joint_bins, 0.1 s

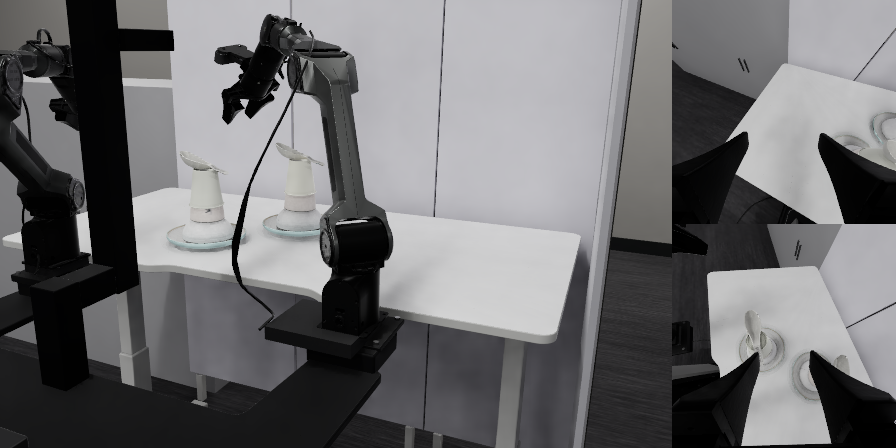R joints 46 116 -119 16 60 -37, 339 115 287, 25 63 -74, 96 -24 12, 61. L joints 24 42 -37 0 39 0, 222 401 260, 70 32 -63, 40 -92 -2, 84. Camera -818 -645 426, 88 40 -27, 42 -91 1

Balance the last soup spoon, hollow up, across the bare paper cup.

128 128 129 128 128 128 158 128 128 128 128 128 128 216
